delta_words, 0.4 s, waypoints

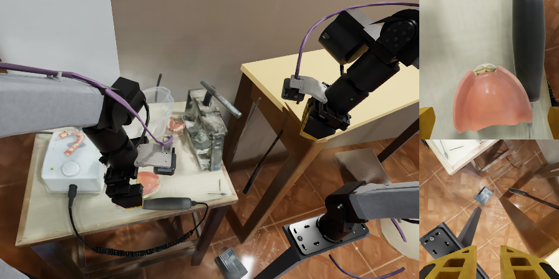R 260 347 367, -24 97 7, 28 0 96, 15. L -75 498 300, 34 94 0, 6 -2 -100, 88. Camera 549, 12 74 66, 99 -16 0

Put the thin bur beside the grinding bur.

R right 0 tipaway 0 close 1 L left 4 up 68 near 15 close 1
